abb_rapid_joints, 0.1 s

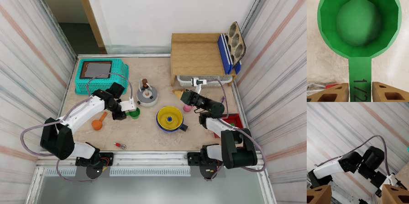R joints 8 72 22 89 -62 87, 241 -124 308, 25 93 28, 65 5 -75, 46. L joints -29 80 57 -56 9 44, 228 153 96, 9 -22 -97, -95 -30 -2, 20. Camera -168 -28 960, 48 1 -88, 0 -100 -1
T_ROB_R: MoveAbsJ [7.6,71.9,21.5,89.0,-62.5,87.0], vmax, fine, tool0;
T_ROB_R: g_MoveTo 45.5;
T_ROB_L: MoveAbsJ [-28.5,80.4,57.2,-55.6,8.9,43.6], vmax, fine, tool0;
T_ROB_L: g_MoveTo 19.6;

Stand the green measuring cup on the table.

T_ROB_R: MoveAbsJ [7.7,71.9,21.5,88.9,-62.5,87.0], vmax, fine, tool0;
T_ROB_R: g_MoveTo 45.7;
T_ROB_L: MoveAbsJ [-32.8,85.0,58.8,-55.3,7.8,51.3], vmax, fine, tool0;
T_ROB_L: g_MoveTo 0.0;
